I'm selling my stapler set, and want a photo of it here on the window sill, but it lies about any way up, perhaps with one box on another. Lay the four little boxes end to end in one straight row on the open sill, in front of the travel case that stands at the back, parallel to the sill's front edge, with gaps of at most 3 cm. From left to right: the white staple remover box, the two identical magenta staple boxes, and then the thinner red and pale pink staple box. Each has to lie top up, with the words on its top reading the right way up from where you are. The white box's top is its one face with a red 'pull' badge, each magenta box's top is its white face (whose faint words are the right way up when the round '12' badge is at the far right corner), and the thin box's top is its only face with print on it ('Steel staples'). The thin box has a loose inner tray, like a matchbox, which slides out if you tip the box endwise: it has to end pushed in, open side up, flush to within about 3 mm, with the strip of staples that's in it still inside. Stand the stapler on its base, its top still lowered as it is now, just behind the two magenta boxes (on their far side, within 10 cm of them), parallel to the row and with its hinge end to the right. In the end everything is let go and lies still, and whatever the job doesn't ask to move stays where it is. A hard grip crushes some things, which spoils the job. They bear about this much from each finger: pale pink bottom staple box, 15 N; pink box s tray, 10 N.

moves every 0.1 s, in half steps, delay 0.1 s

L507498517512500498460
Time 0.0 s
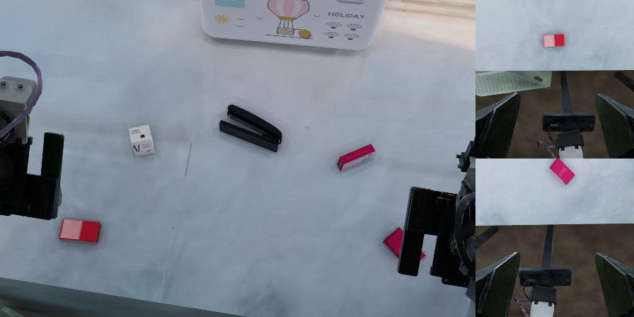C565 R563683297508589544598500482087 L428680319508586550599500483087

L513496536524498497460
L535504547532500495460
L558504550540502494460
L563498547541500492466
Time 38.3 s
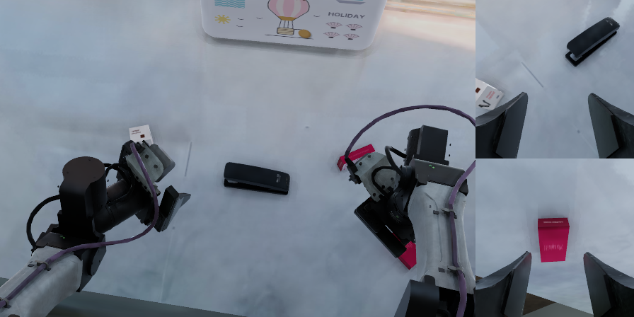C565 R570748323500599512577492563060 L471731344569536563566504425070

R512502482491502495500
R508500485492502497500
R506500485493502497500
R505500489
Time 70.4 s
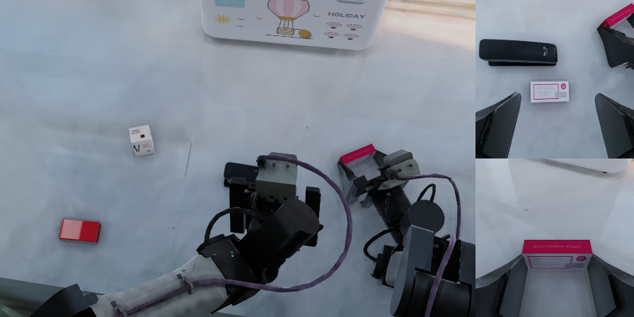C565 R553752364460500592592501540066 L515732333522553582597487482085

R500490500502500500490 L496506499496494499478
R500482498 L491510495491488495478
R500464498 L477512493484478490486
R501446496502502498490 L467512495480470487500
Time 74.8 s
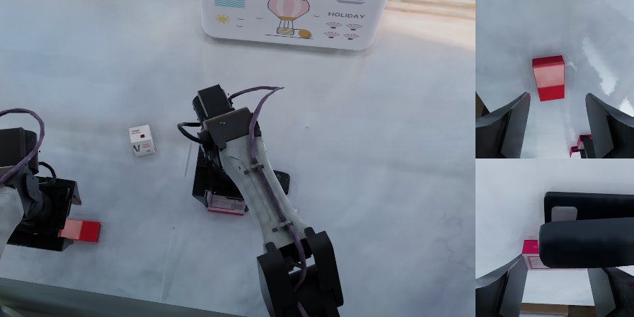C565 R493756342498600507599503487065 L423748329493598516514485598064

R511504464483504494490 L509506493490494489500
R511504466483504496490 L507506493491494491500
R510504470485504496490 L505504493493496493500
R507502479490502497490 L503502495495498497500
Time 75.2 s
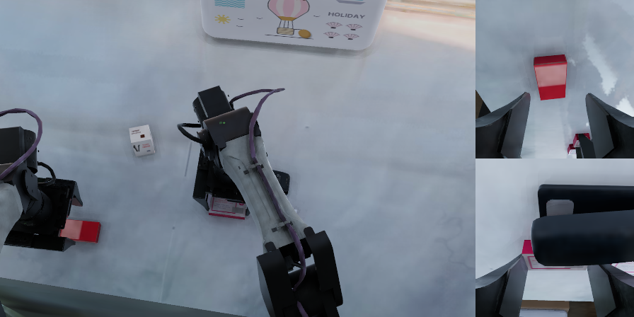C565 R494756340499600503599501486065 L424749328497599513511488599064

R504500487494500499490
R503500493
hold
hold
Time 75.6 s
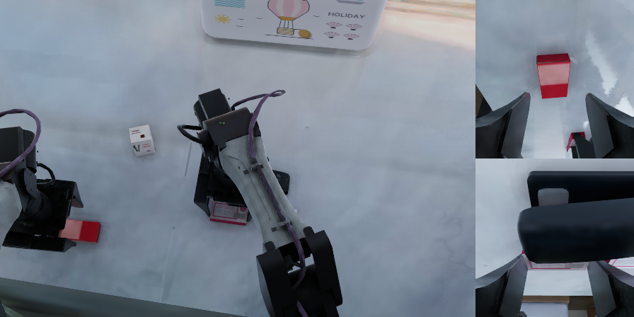C565 R494756337500600499599500485066 L424749328498599511510489599064

hold
R502500502500500500515
R502502502500500500515
R502500500500500500514
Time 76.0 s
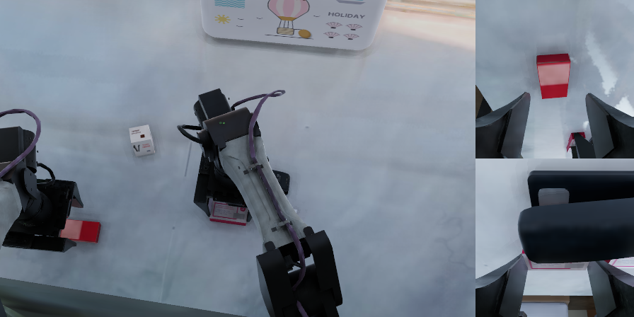C565 R494756337500600499599500485072 L424749328498599511510489599064

R502500500
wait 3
R500492500502500500500 L502506500498500498500
R500482502504500501500 L506512497496498499500
R499458504508500503500 L508528497490498497500
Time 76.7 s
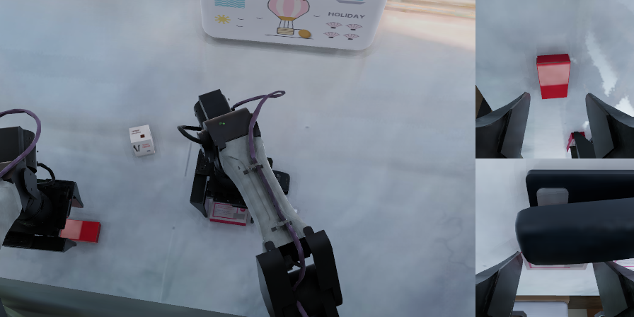C565 R494757337500600498599500485079 L424750328498599510510490599064

R499432506515500504500 L506538497486498498500
R497410508519500507500 L504534497488500498500
R497394510523500509500 L504522497492500499500
R496392517525500508500 L504510497
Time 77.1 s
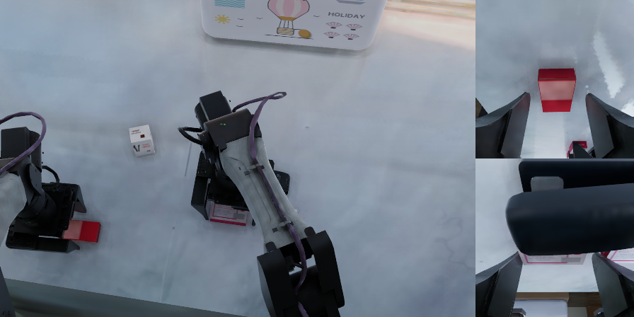C565 R495754335500600499599500485079 L424755327499600504509497600064

R496404515523500509500 L504504499498500500500
R498422512519500507500 L504506499
R497434508517500506500 L504506499
R497438508517500506500 L504504499498500498482
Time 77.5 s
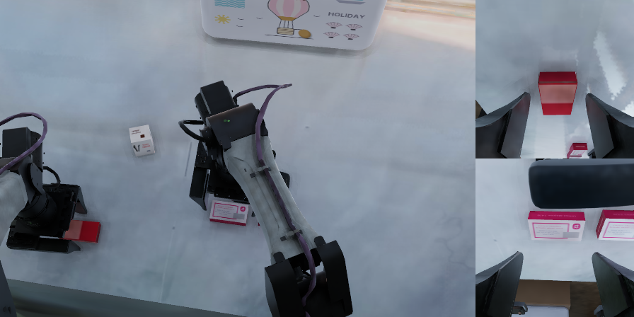C565 R494745337497600505599503485079 L424756327499600502508498600064

R497438508517500506500 L506504499498500498482
R498434512517500506500 L504502499498500500488
R496434513519500505500 L504502497
R496434513519500505500 L504500497
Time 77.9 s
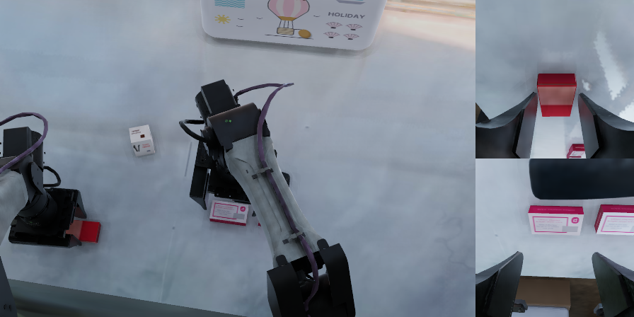C565 R494743336497600506599504485079 L424756327499600502508498600046

R496436513517500506500 L504500497
R498440512517500506500
R498448512515500506500
R498448512515500506500
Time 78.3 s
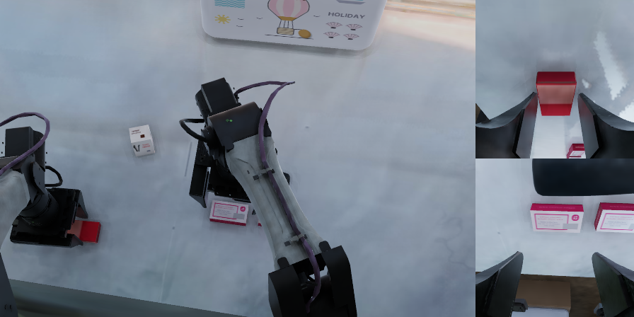C565 R494742336496600508599505485079 L425756327499600502508498600046

R497448510515500506500
R495448511515500504500
R495454511513500504500
R497472508508500503500
R499490508
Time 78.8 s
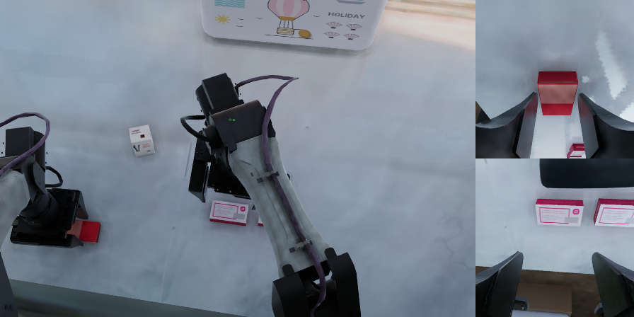C565 R494736337495599512599507485079 L425756327499600501508499600046

R499498506
R499498506
R499500504
hold
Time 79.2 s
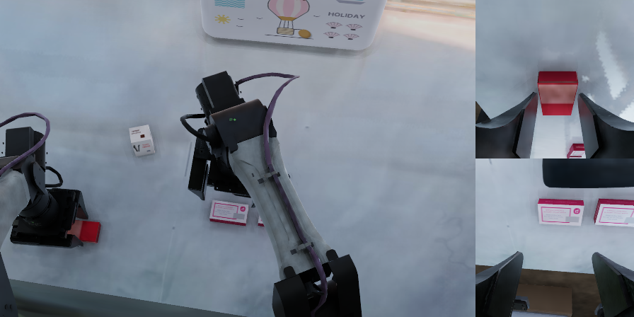C565 R494735337494599514599508486079 L425756327499600501508499600046

hold
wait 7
L500500500500500500495
L500500500500500500495
L500500500500500500495
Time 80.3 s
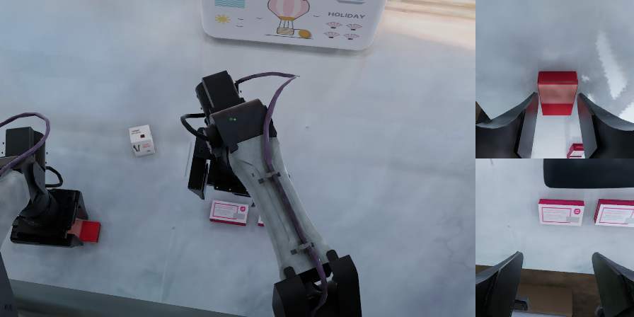C565 R494735337494599514599508486079 L425756327499600501508499600043

L500500500500500500495
L500500500500500500495
L500500500500500500495
hold
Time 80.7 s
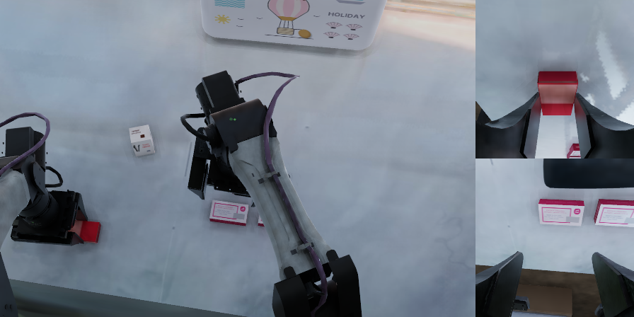C565 R494735337494599514599508486079 L425756327499600501508499600037

hold
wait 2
R500502500500504500508 L499490494498502498500
R498502498498506502508 L501480490
R502500498497512505505 L505458495502502498500
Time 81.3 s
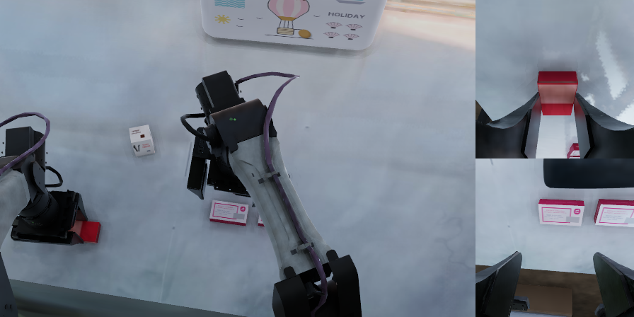C565 R494735337494599514599508485084 L425756327499600501508499600036

R505498495495520507500 L508440501508504499500
R515492492491526509500 L535434507524514499500
R527488488489532510500 L562430507538522497500
R536482483488536512500 L583438504548530493500
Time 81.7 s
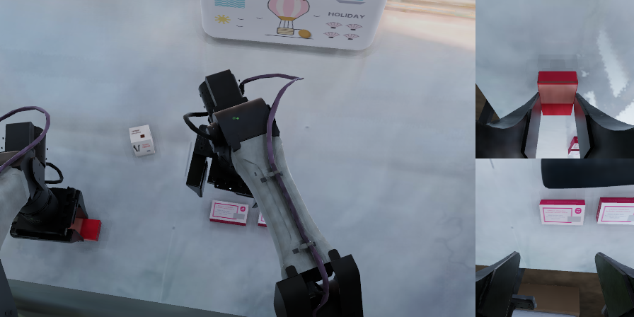C565 R494735338492599513597510479086 L427751327499600503511497599036

R541476474486536512500 L590454505551532489500
R540462472488536512500 L589466516555530486500
R538452472492534513500 L588468524556532484500
R526458472493526509500 L563470527547522487500
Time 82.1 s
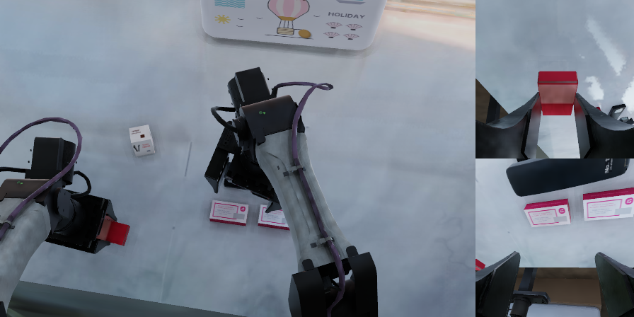C565 R501735338490599509592513462086 L442746324506598521526479594036

R526462468489526510500 L563464533548522485500
R528466468489528510500 L573462532552524482500
R523472464487522508500 L562466523544522486500
R531468465487526508500 L570460524546524481500
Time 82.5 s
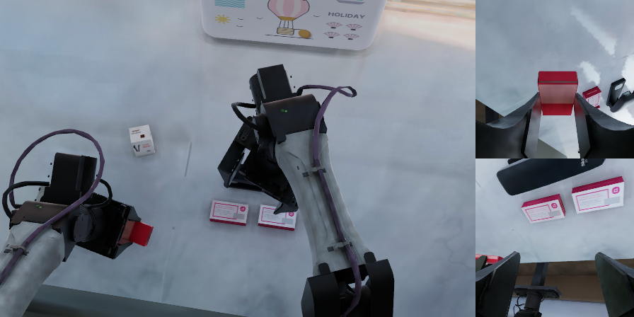C565 R505731337487599508586516451086 L452745324514593534535463586036

R534462467487528510500 L575456528551524478500
R525466466489522508500 L560460524544520482500
R529466463487524508500 L574454522548524479500
R531466461487526510500 L581448529551524475500
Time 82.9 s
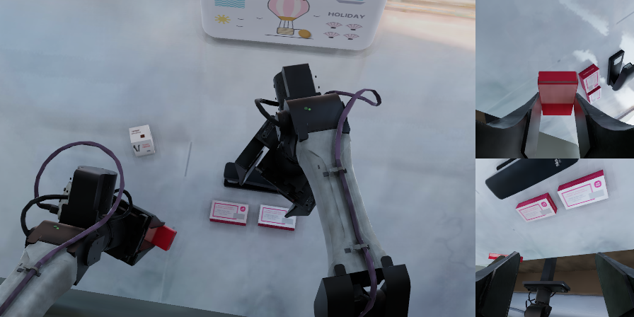C565 R510729336485599507580517443086 L461744324523588542541452578036

R523470462487522508500 L566454523545520477500
R529468462487526510500 L576448521547522473500
R529466463487528510500 L583442527550522469500
R521470463489522510500 L568444525545518473500
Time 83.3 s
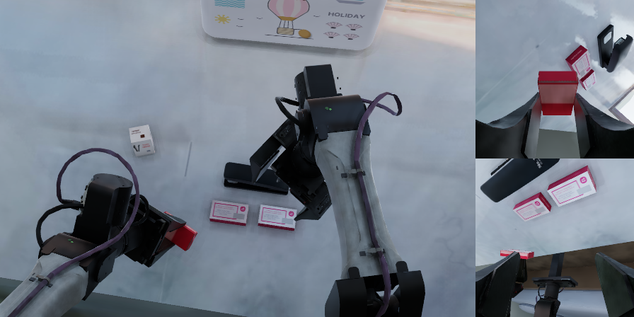C565 R515727334482598506572517433086 L471743324536579550545439565036

R525468466489524510500 L578440521546522469500
R529468463487524510500 L582440523547524465500
R521472467489520508500 L569450518542520470500
R525472462487524508500 L579452515542522466500
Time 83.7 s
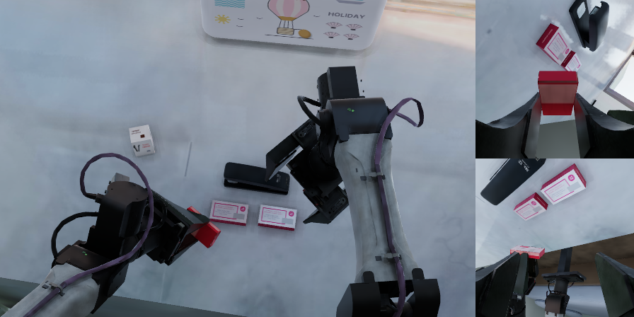C565 R520724333479598506564518425086 L482740325549567556544426551036

R525470460485526510500 L585448514543524462500
R517472461487522510500 L570448512538520466500
R523470462487526510500 L576444509539524464500
R523472460486528512500 L582436510543526460500
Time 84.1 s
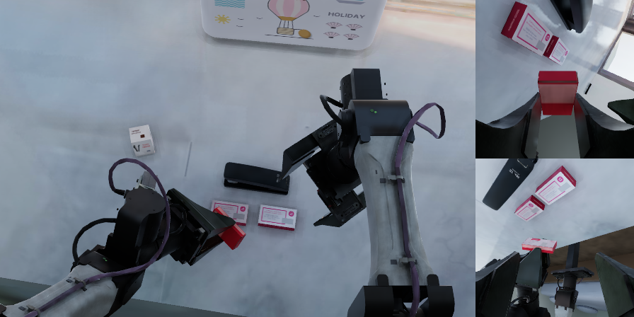C565 R525723332477597505556518419086 L492739325562556556540417539036

R525472460484532514500 L598438504546530453500
R527474460484534514500 L601432502545532449500
R513478464487526510500 L574422506542524456500
R503482463487520510500 L568408508544522453500
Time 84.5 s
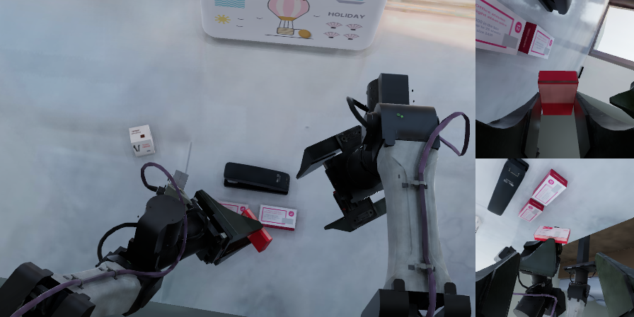C565 R530721330473596505543517411086 L505742324575542551532410528036

R497486466489516510500 L564398513544522453500
R497488468491516509500 L566406509542522454500
R498488472493512507500 L549418503535518463500
R499486478495510505500 L538422501531516465500
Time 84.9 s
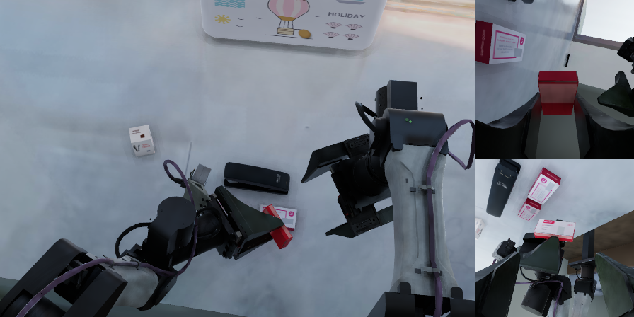C565 R531722328471596503537514408086 L514738325584527547521404517036

R497486482497508505500 L535426501530514467500
R495486480497508505500 L533432501530514469500
R495488480497508505500 L530440496526514472500
R495488480497508505500 L525440494526512472500
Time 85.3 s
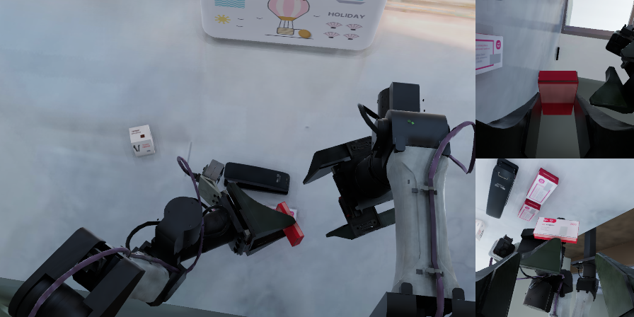C565 R531722328471596503535513407086 L519736326589517543514402512036

R495488482499506504500 L523440495526512472500
R496486484501506504500 L520444497525512474500
R496486486501506504500 L518448497525512474500
R496484488501506504500 L512450496523510477500
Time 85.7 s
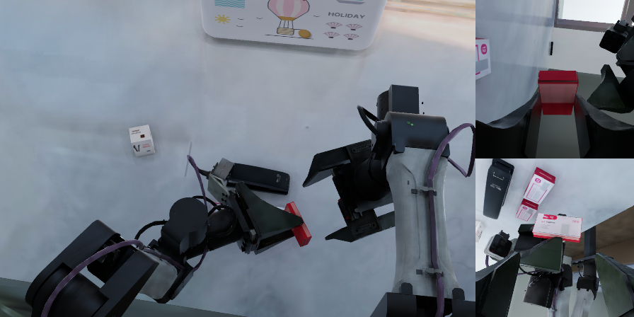C565 R531722327471596501534512407086 L522736326591512540509401509036

R497484490501504504500 L505452495521506481500
R499486490 L501450494520504483500
R499492492 L501448494520504483500
R499498494 L501452494520504485500
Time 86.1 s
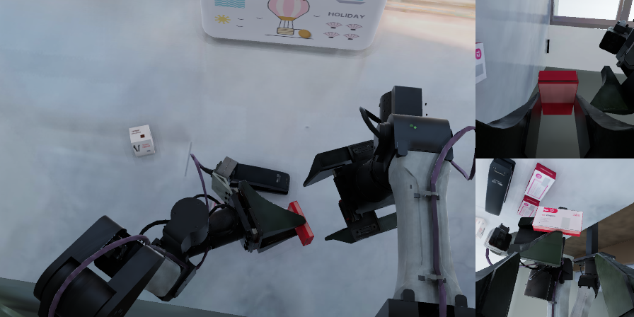C565 R531720326470595503532513406086 L523735326592508538505400507036

R497502496 L501452494520504485500
R499504496 L501458496518502487500
R499504496 L500464498515502490500
L500472498511500492500
